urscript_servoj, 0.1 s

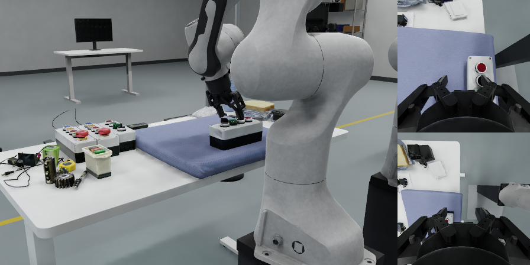R joints 0 -40 0 -153 -1 113 44, 335 -254 315, 0 -1 -100, -100 -2 0, 85. L joints -19 19 -8 -125 -38 145 49, 492 -59 118, -7 -40 -91, -100 1 7, 85. Camera -409 811 425, 75 -61 -28, -63 -78 0
servoj([0.0042, -0.6984, -0.0070, -2.6693, -0.0137, 1.9746, 0.7689]) # right
rq_move(0) # right
servoj([-0.3323, 0.3302, -0.1437, -2.1877, -0.6580, 2.5392, 0.8611]) # left
rq_move(0) # left

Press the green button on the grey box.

servoj([-0.3315, 0.3300, -0.1463, -2.1868, -0.6649, 2.5451, 0.8689]) # left
